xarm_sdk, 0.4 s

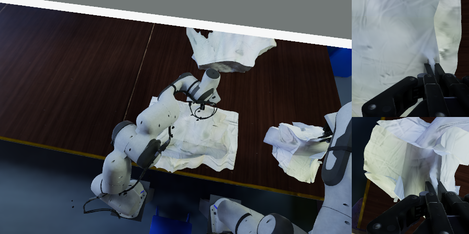R 379 -550 536, 0 0 -100, 95 32 0, 9. L 598 -51 234, 0 1 -100, 100 -5 -1, 9. Camera 82 29 1218, 38 7 -92, 18 -98 0
right.set_servo_cartesian([379.5, -549.8, 535.7, 179.9, 0.1, 108.4])
right.set_gripper_position(91)
left.set_servo_cartesian([598.3, -50.6, 233.8, -179.7, -0.3, 87.4])
left.set_gripper_position(86)

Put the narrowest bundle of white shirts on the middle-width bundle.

right.set_servo_cartesian([379.5, -550.0, 535.5, 179.9, 0.1, 108.4])
right.set_gripper_position(1)
left.set_servo_cartesian([623.8, -69.4, 183.3, -179.7, -0.4, 89.2])
left.set_gripper_position(3)
